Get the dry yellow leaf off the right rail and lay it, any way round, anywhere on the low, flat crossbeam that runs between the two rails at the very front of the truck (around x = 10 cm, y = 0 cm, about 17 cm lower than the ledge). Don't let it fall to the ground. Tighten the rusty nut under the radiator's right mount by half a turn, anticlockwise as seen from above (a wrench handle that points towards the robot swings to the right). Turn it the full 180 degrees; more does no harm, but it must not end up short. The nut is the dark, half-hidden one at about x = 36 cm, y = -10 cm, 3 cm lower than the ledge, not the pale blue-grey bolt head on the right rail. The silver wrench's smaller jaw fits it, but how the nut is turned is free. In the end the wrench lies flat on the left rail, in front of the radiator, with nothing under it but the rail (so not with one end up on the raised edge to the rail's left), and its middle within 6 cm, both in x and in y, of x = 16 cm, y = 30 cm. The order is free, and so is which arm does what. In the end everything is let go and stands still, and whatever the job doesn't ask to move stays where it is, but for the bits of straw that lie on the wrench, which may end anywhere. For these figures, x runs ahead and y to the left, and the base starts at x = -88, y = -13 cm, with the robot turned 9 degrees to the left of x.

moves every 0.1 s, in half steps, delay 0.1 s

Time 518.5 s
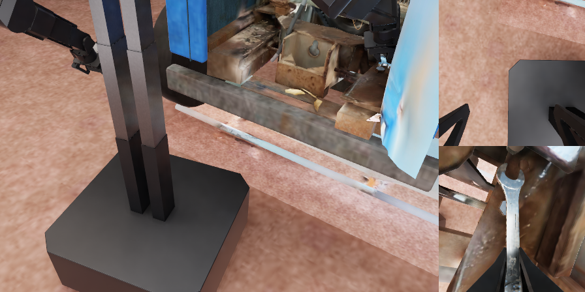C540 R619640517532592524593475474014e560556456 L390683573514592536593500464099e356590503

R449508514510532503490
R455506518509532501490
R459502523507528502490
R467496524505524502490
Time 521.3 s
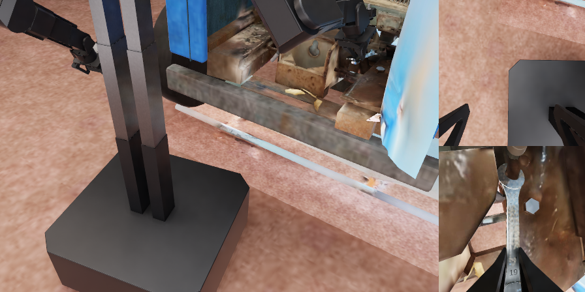C540 R607642527541590512567479429014e545579459 L390683573514592536593500464099e356590503

R493498520504512500490
R490500519503512501490
R494500513500506500490
R497498510
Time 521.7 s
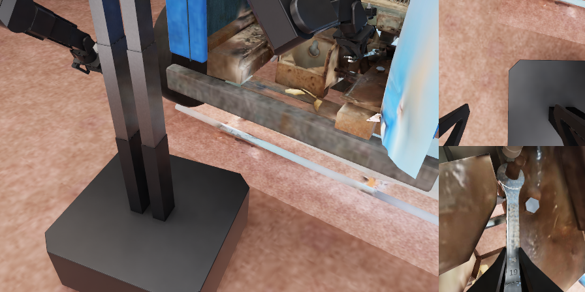C540 R606642530542590510561480423014e543583461 L390683573514592536593500464099e356590503

hold
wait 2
R502494506504498499490
R504490509507498495490
R502492506
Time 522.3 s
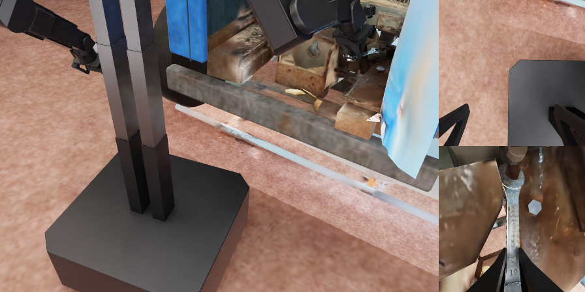C540 R606641531543589511561480424014e543583462 L390683573514592536593500464099e356590503

hold
R502498495
R502498495
R500498496
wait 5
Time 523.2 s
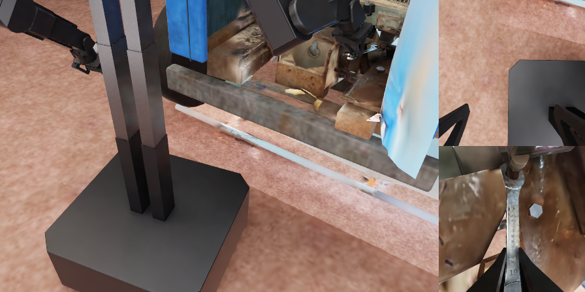C540 R606640532544589513561480423014e543583462 L390683573514592536593500464099e356590503

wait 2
R501500502501504502490
R500500506499508503490
R500500511501508502490
R503498518502506499490
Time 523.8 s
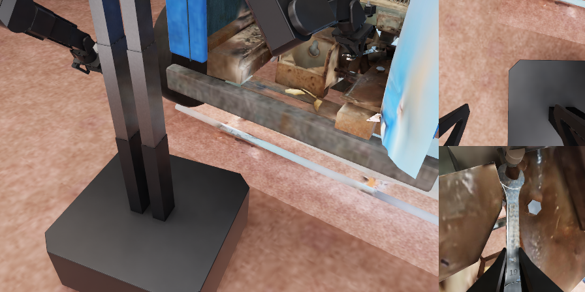C540 R606640532544589511559481421014e542584463 L390683573514592536593500464099e356590503

R505500513500506500490
R507502512500506500490
R513500510
R516502507
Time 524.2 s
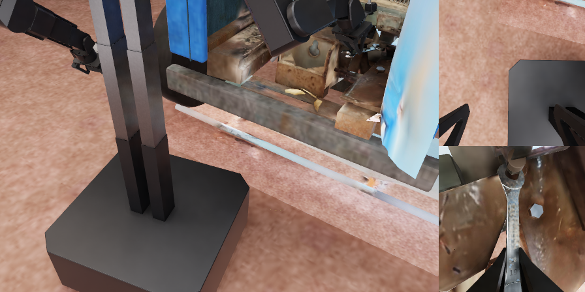C540 R606640534544589511555482419014e542586465 L390683573514592536593500464099e356590503

R517500504
R517502504
R510504503
R507502502
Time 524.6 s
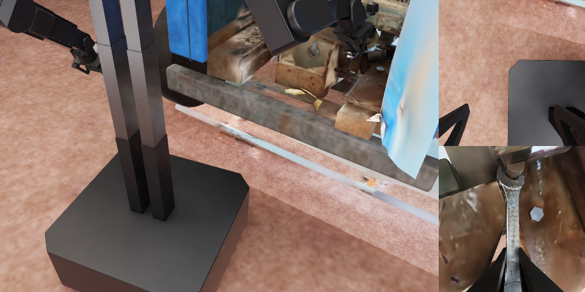C540 R608640535544589510555483418014e543586466 L390683573514592536593500464099e356590503

R504502500
R504502500
R504502500
R504502500
R504502500
R504500500
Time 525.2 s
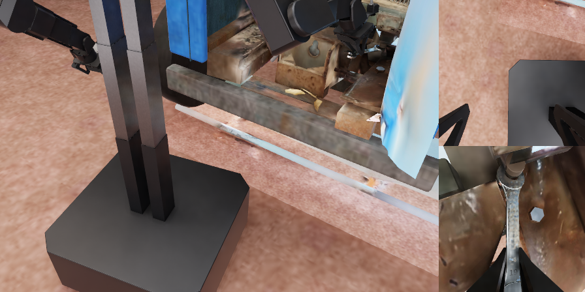C540 R608641535544589510555483418014e543587467 L390683573514592536593500464099e356590503

R505496502
R505496502
R503496501
hold
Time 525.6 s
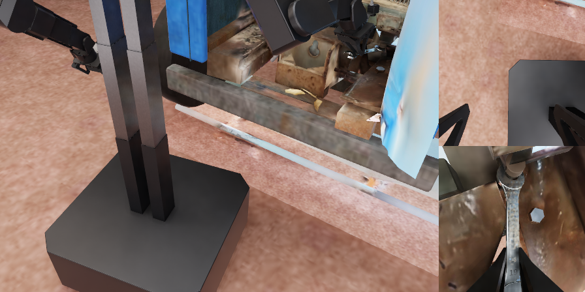C540 R608641535544589510555482418014e543586467 L390683573514592536593500464099e356590503

hold
R503494503
R508492503498502501490
R509492501497498499490
R510492498499494498490
R510494492499490498490
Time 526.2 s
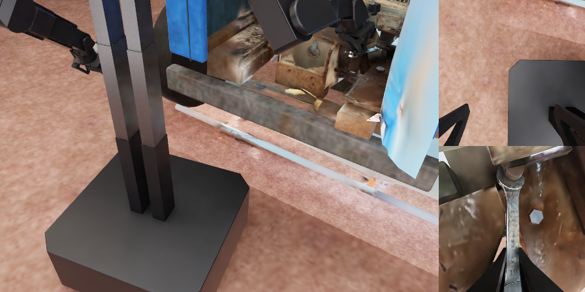C540 R609641535543590509555482419014e544586467 L390683573514592536593500464099e356590503

R510492487499488498490
R510492487499488498490
R512492487499488498490
R514490486499484498490
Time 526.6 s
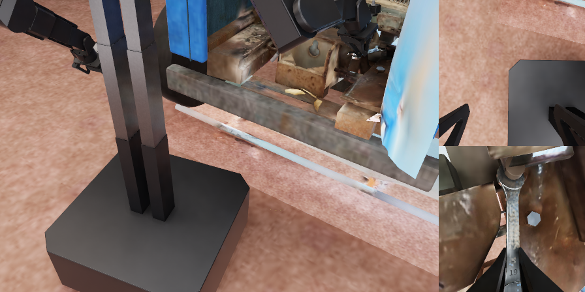C540 R610641533543590512562481424014e546583465 L390683573514592536593500463099e356590503

R517492483499482498490
R517492483499480498490
R517492483497480499490
R519492482497482499490
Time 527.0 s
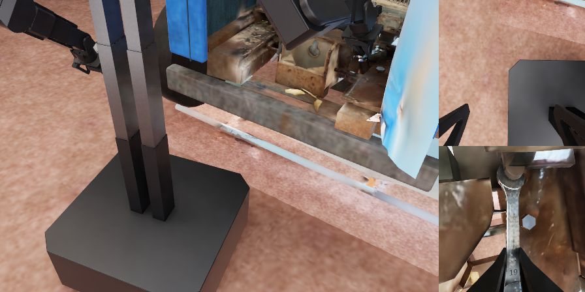C540 R613641531541590517572480434014e549578461 L390683573514592536593500463099e356590503

R517492484499484498490
R513492488499490498490
R513492488500490500490
R515492490500486500490
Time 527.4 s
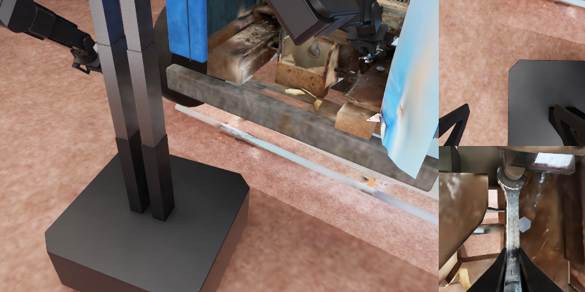C540 R615641529539590521579479443014e551573459 L390683573514592536593500463099e356590503

R517490489499486498490
R517492489499486498490
R512492493499492498490
R509492494
